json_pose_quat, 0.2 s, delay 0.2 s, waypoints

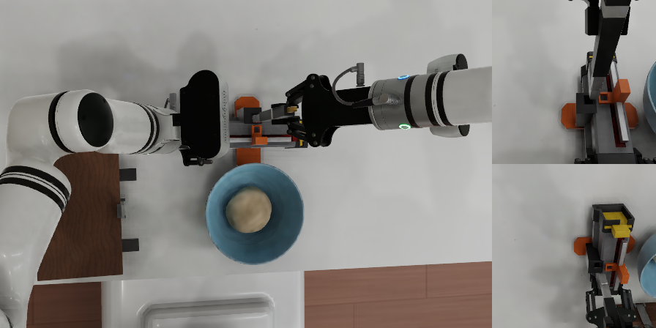R 365 1 168, -3 61 -79, -100 -6 -1, 13. L 342 80 45, 2 -54 -84, -100 -3 0, 44. Camera 303 205 854, 0 -22 -98, 1 -98 22
{"right": {"position": [0.365, 0.001, 0.168], "rotation": [0.223, -0.689, 0.650, 0.232], "gripper": 0.013}, "left": {"position": [0.342, 0.080, 0.045], "rotation": [0.196, 0.690, -0.667, 0.201], "gripper": 0.044}}

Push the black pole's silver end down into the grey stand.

{"right": {"position": [0.368, 0.000, 0.159], "rotation": [0.223, -0.687, 0.654, 0.224], "gripper": 0.000}, "left": {"position": [0.342, 0.079, 0.045], "rotation": [0.196, 0.692, -0.664, 0.205], "gripper": 0.000}}
